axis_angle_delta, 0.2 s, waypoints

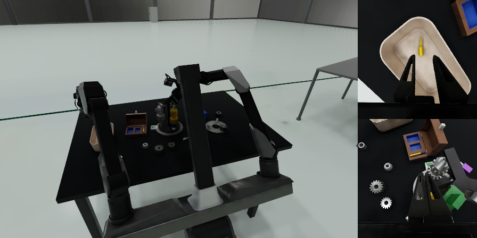R 387 49 216, 36 70 -61, 90 -44 2, 0. L 457 398 100, 34 -27 -90, -63 -77 -1, 25. Camera -512 246 680, 81 -25 -53, -29 -96 0

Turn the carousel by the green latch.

right position: -0.4 -1.7 -0.6; rotation: -0.02 0.47 -0.88 0.6
left position: 0.1 0.2 0.2; rotation: -0.65 0.67 0.36 0.2; gripper: 2.5
